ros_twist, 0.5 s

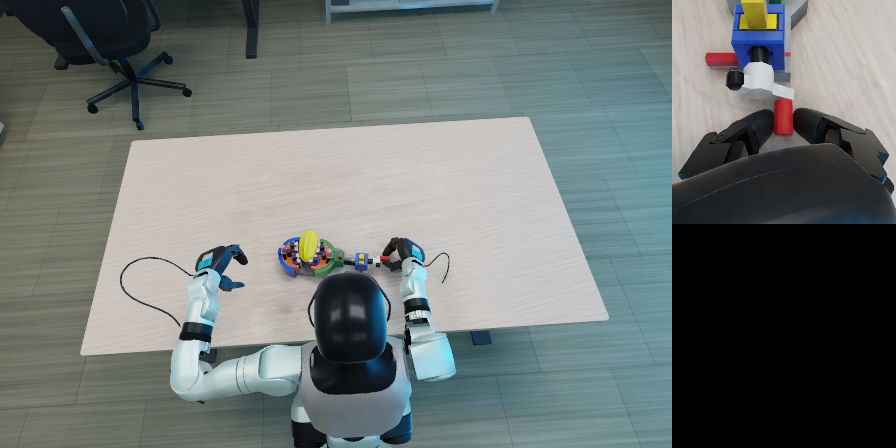R 337 -123 33, 9 63 -77, 99 -15 -1, 14, tips -10 72 124, -9 93 122, -47 42 55. L 261 272 174, -3 -49 -87, 100 -7 0, 48, tips 13 51 127, 14 108 132, 46 40 54. Camera -112 27 1105, 47 -1 -88, -5 -100 -2

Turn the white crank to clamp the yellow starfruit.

right_twist: {linear: {x: 0.003, y: -0.001, z: 0.024}, angular: {x: 0.00, y: 0.00, z: 0.00}}
right_gripper: {position: 0.000}
right_thumb: {thumb_x: 0.000, thumb_y: 0.000, thumb_z: 0.000}
right_index: {index_x: 0.000, index_y: 0.000, index_z: 0.000}
right_middle: {middle_x: 0.000, middle_y: 0.000, middle_z: 0.000}
left_twist: {linear: {x: 0.000, y: 0.000, z: 0.000}, angular: {x: 0.00, y: 0.00, z: 0.00}}
left_gripper: {position: 0.053}
left_thumb: {thumb_x: 0.000, thumb_y: 0.000, thumb_z: 0.000}
left_index: {index_x: 0.000, index_y: 0.000, index_z: 0.000}
left_middle: {middle_x: 0.000, middle_y: 0.000, middle_z: 0.000}
